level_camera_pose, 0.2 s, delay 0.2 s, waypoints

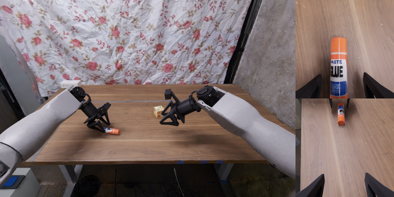R 70 413 511, -77 62 17, 21 -1 98, 57. L -212 507 554, 56 82 -13, -20 -2 -98, 58. Base. Camera 549, 0 52 85, 100 0 0
R517603378423562517521499598057 L447627388556582487480498402058 B500500500

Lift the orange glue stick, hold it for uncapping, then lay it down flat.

R518603378423562518522498598058 L446628390556582487480498402058 B499500500
